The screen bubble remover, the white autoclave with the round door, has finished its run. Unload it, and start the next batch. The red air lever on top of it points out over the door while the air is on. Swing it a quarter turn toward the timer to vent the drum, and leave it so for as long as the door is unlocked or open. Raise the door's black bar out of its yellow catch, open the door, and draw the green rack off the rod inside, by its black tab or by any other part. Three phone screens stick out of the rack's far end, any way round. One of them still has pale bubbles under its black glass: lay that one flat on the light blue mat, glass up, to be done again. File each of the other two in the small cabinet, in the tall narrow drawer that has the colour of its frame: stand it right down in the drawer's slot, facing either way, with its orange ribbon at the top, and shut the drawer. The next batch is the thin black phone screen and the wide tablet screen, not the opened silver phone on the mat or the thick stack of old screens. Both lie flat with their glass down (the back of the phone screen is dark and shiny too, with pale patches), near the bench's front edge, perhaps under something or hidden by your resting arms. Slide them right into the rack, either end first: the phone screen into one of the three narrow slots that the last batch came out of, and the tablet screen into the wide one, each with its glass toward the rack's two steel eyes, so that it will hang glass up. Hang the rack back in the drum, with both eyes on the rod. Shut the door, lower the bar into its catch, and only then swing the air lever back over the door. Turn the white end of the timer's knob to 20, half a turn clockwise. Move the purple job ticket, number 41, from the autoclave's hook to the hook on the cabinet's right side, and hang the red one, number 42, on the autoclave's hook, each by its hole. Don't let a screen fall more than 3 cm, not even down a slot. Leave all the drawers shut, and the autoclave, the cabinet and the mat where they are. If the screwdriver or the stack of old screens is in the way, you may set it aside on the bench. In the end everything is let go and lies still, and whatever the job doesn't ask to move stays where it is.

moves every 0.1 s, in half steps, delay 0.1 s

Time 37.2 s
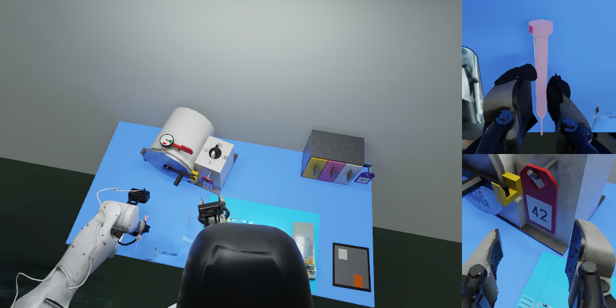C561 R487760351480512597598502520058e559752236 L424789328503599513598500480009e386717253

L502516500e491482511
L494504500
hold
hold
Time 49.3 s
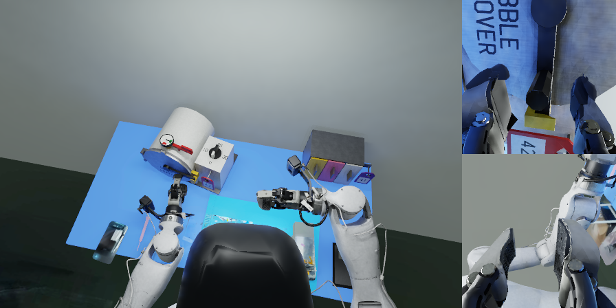C561 R523717334402511516512599507035e601737253 L459764369503513599500401513048e424745234

hold
hold
L496500500
L496500500
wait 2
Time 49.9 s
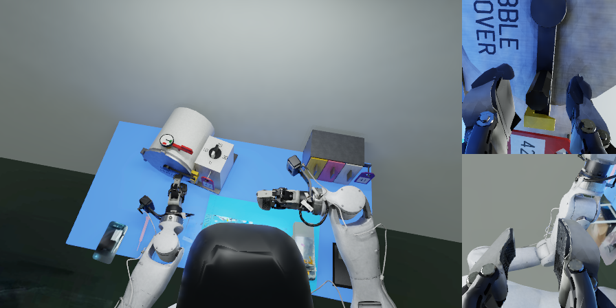C561 R523717334402511516512599507035e601737253 L459764369503513599500401513043e424745234

L498500500500500500494
L498500500500500500494
L500500500500500500488
L500500500500500500488
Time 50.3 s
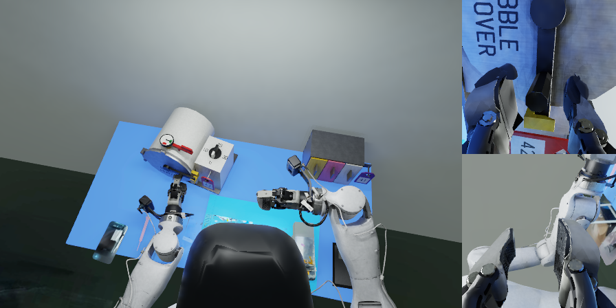C561 R523717334402511516512599507035e601737253 L459764369503513599501401513035e424745235

L500500500500500500488
L500500500500500500488
L500500500500500500488
L500500500500500500493
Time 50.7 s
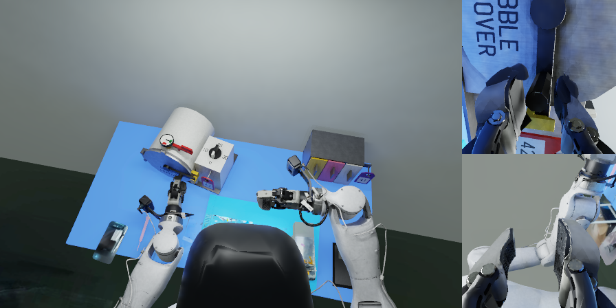C561 R523717334402511516512599507035e601737253 L459764369503513599501401513020e424745234

hold
hold
hold
L500500500500500500506
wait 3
L500492500495500488500
L500486500488500477500
L496478500483500463500
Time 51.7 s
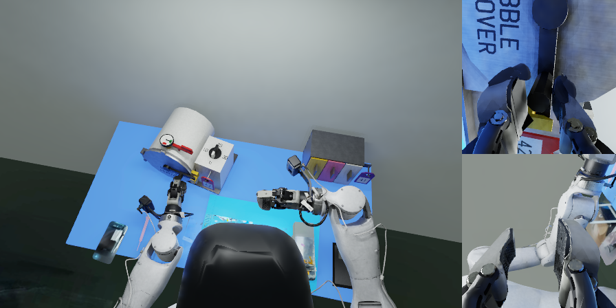C561 R523717334402511516512599507035e601737253 L459763369504516599495401516018e424745234

L494472502481498455500
L490474499483500461500
L486478495486504471500
L474488478489510487500
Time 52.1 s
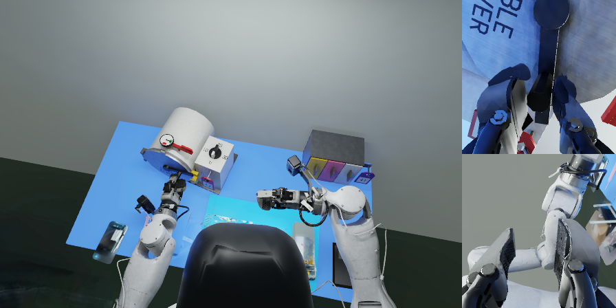C561 R523717334402511516512599507035e601737253 L458759369511527596469410529019e425745232

L463494465494516500500
L446498454494524506500
L432500449491530509500
L418502454491532511500
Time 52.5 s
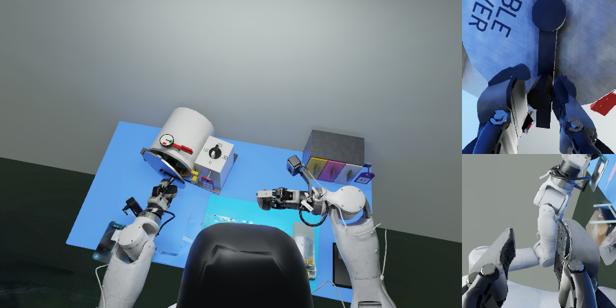C561 R523717334402511516512599507035e601737253 L451757362525532591472412539019e416741227

L413502460493532513500e414448482
L406502473493532515500e420446498
L402504481493530515500
L397504493495530514500
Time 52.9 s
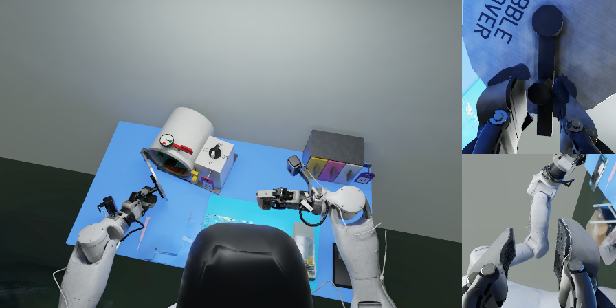C561 R523717334402511516512599507035e601737253 L435757354545539580490413548019e398731226

L396506502497530516500
L397506516497530516500
L400506525499530516500
L403504539501528516500
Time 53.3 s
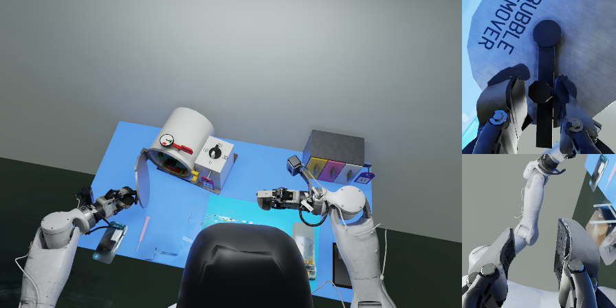C561 R523717334402511516512599507035e601737253 L417757353560545566510414549019e385718235

L407504547503528516500
L425502546503524512500
L443500542503518508500
L470500526500508504500
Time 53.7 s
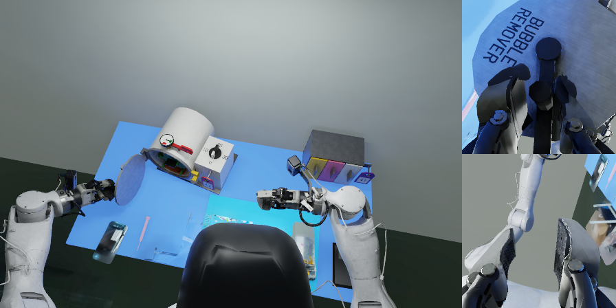C561 R523717334402511516512599507035e601737253 L401758360568550554528414543019e383712254

L489500515
hold
hold
hold
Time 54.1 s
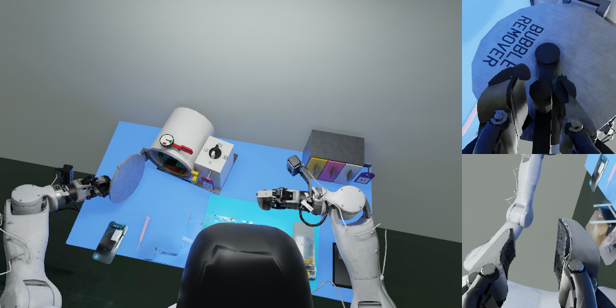C561 R523717334402511516512599507035e601737253 L398758363568551553530415543018e384711260

L502502500500500500522
L502502500500500500522
L502500500500500500516
hold
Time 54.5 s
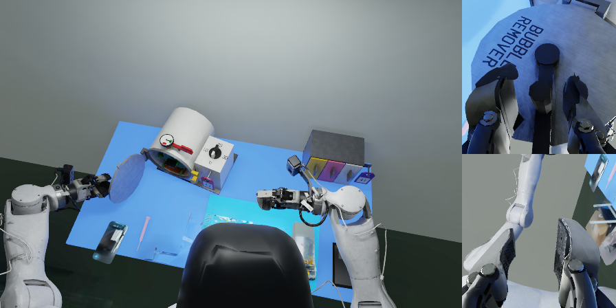C561 R523717334402511516512599507035e601737253 L399758363568551553530415543038e384711260

hold
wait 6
L481486485
L462472471
L450462444504496494500
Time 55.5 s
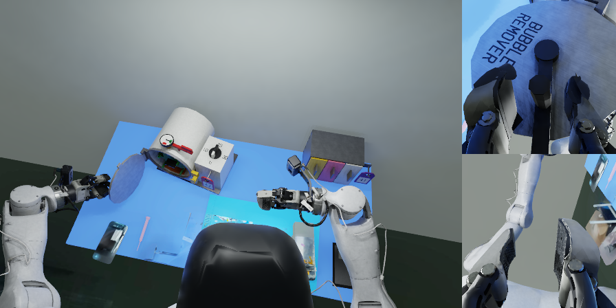C561 R523717334402511516512599507035e601737253 L396755360568550553530415543040e383709255

L456460423507492485500
L486484423509488487500
L517502437511484489500
L538510439513482487500
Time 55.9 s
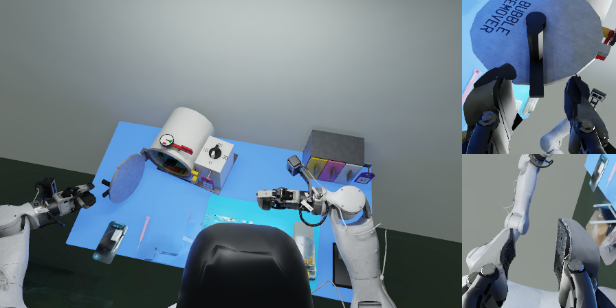C561 R523717334402511516512599507035e601737253 L392749349568539562518409538040e378707241

L538508441515482487500
L571516455523470490500e542542383
L602522470534458494500e575566376
L630530491534458496500
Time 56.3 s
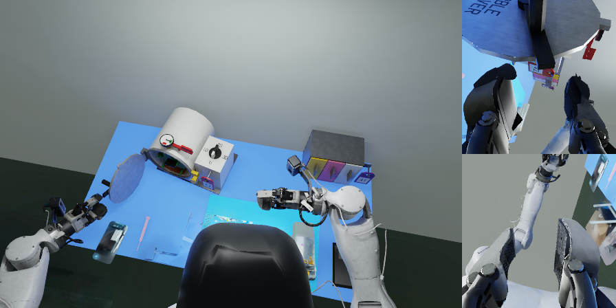C561 R523717334402511516512599507035e601737253 L402751342555524580506403525040e384714221

L632530516532458496500
L632528546528464498500
L625530563524470498500
L612526584518474497500e611586562
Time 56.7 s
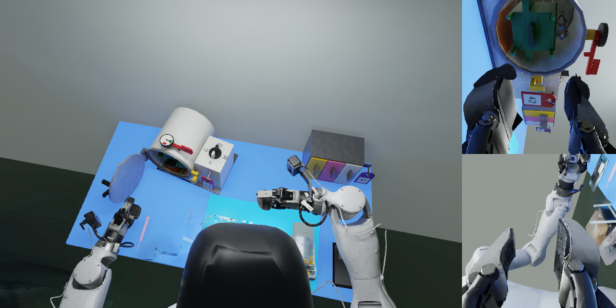C561 R523717334402511516512599507035e601737253 L426759347528505596503400505040e404730212

L601532593510476495500e610574580
L584526600504480496500
L573524599500486496500
L550516579500490498500
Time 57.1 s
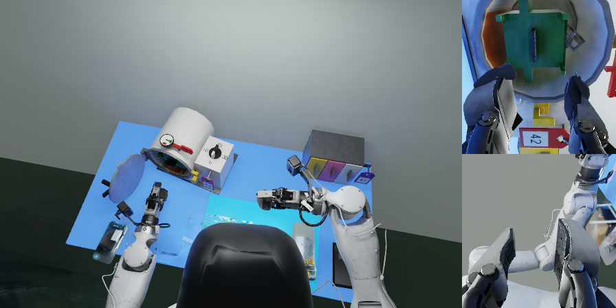C561 R523717334402511516512599507035e601737253 L445766368511499599501400499040e423744228

L538512559500494498500
L520508531
L511502511
hold
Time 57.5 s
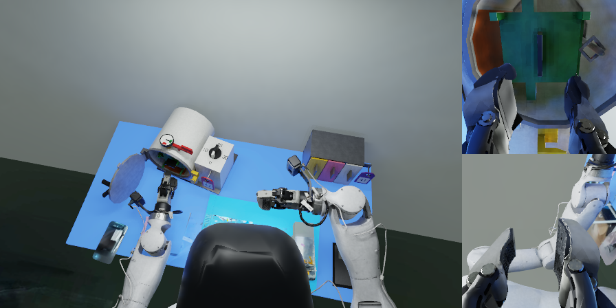C561 R523717334402511516512599507035e601737253 L450767375508500600500400500040e430746237

hold
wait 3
L506500522500500500494
L507500544500500500494
L506496554500500500488
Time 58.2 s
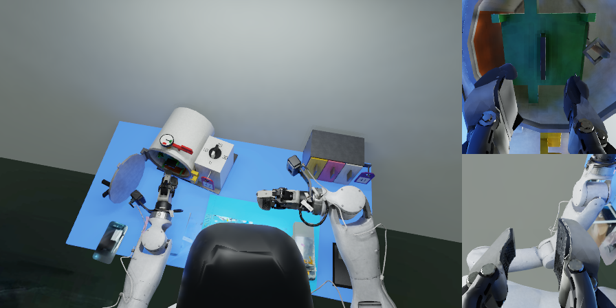C561 R523717334402511516512599507035e601737253 L450768379507500600500400500035e430746241

L506498554500500500491
L506498548500500500494
L505498540
L504498522
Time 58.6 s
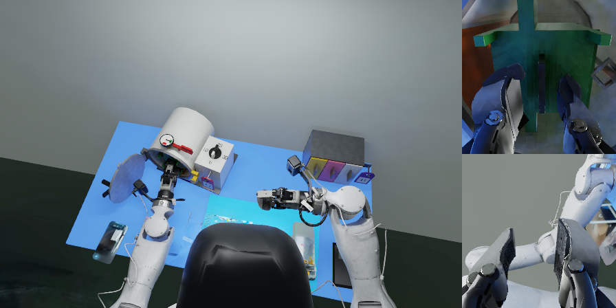C561 R523717334402511516512599507035e601737253 L451767388507500600501400500027e432745249

L503500508
hold
hold
L502500500500500500474
